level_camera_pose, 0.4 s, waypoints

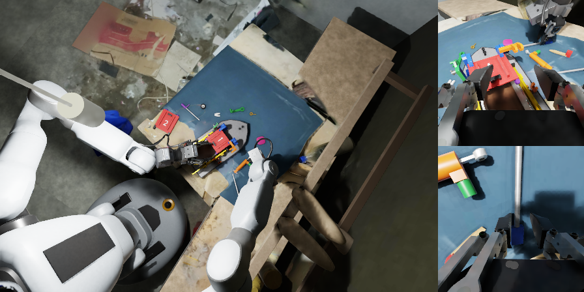R 222 1078 45, 23 97 11, 87 -25 42, 29. L -30 966 109, 87 46 17, 18 2 -98, 62. Camera 1087, 0 99 13, 100 0 0
R556770261523597511587475542029 L492741277587546517518502402062

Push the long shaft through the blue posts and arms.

R556770261523597510587475542000 L492741277587546517518502402061
